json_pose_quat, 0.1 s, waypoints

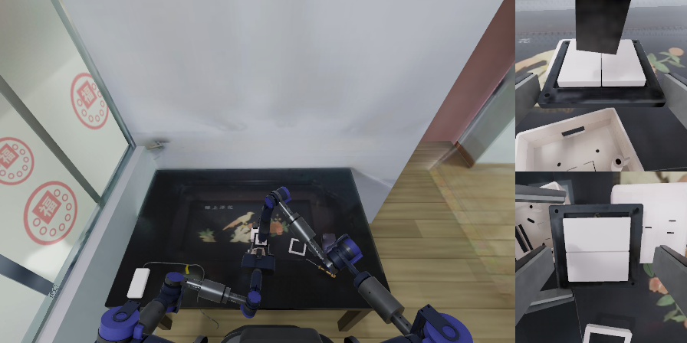R 559 42 117, 1 14 -99, 100 -9 0, 70. L 515 46 77, 92 -8 -37, -9 -100 -1, 84. Camera -83 25 1316, 67 3 -74, 1 -100 -3
{"right": {"position": [0.559, 0.042, 0.117], "rotation": [0.047, -0.737, -0.672, -0.053], "gripper": 0.070}, "left": {"position": [0.515, 0.046, 0.077], "rotation": [0.022, 0.828, -0.038, 0.559], "gripper": 0.084}}

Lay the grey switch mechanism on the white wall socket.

{"right": {"position": [0.555, 0.044, 0.116], "rotation": [0.047, -0.734, -0.675, -0.048]}, "left": {"position": [0.515, 0.047, 0.077], "gripper": 0.068}}
